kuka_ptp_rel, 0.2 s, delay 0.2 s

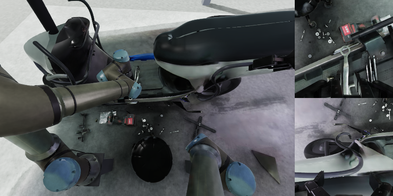R joints 44 -126 110 -95 -71 -40, 375 -415 792, 47 0 -88, 1 100 1, 88. L joints 55 -69 112 -134 -92 -15, 511 138 409, -1 -3 -100, 33 94 -4, 28. Camera 73 2 1131, 45 2 -89, 2 -100 -1

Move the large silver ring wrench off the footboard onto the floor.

L: PTP_REL {A1 -0.05, A2 0.72, A3 0.34, A4 -1.07, A5 0.01, A6 0.28}
L: GRIP(27.7)
